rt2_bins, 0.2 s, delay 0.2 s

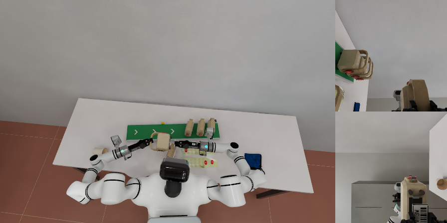R 276 -23 304, 9 100 -1, 1 -1 -100, 25. L 293 128 306, 40 -92 0, 0 -1 100, 22. Camera -120 2 1398, 49 2 -87, 1 -100 -2

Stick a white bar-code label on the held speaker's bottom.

0 129 131 128 128 128 128 197 128 128 128 128 128 128 255
